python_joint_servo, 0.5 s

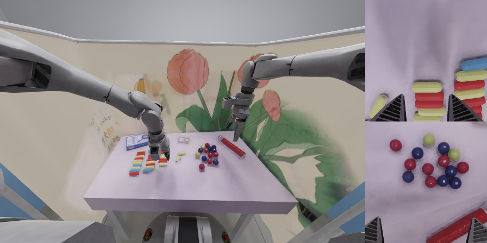R joints 45 -44 -118 -82 29 -31 78, 431 -245 205, 0 8 -100, 100 0 0, 119. L joints -48 43 137 -116 17 -13 -51, 350 155 68, 24 1 -97, -4 100 0, 60. Base. Camera -122 25 579, 88 2 -48, 3 -100 1
right.servo_j([0.782, -0.777, -2.066, -1.434, 0.507, -0.540, 1.365])
right.gripper.move(0.119)
left.servo_j([-0.840, 0.747, 2.394, -2.024, 0.305, -0.226, -0.897])
left.gripper.move(0.060)
base.move(0.000, 0.000, 0.000)

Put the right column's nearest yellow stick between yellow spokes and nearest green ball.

left.servo_j([-0.769, 0.721, 2.408, -1.996, 0.360, -0.183, -0.859])
left.gripper.move(0.059)
